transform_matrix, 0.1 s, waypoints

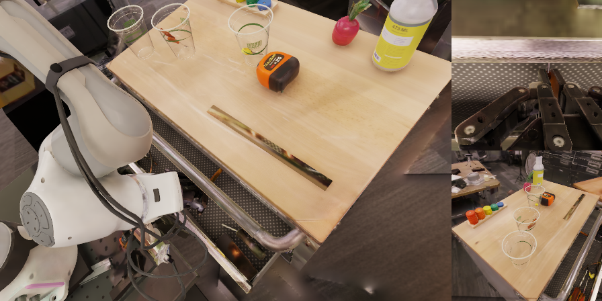R 349 -108 -96, 54 3 -84, -5 100 1, 9. Camera 320 -372 451, 20 46 -86, 71 -68 -20
matrix: -0.842 -0.048 0.537 0.349 -0.037 0.999 0.030 -0.108 -0.538 0.005 -0.843 -0.096; gripper: 0.009

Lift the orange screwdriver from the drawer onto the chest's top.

matrix: -0.847 -0.066 0.527 0.345 -0.059 0.998 0.030 -0.086 -0.528 -0.006 -0.849 -0.097; gripper: 0.000
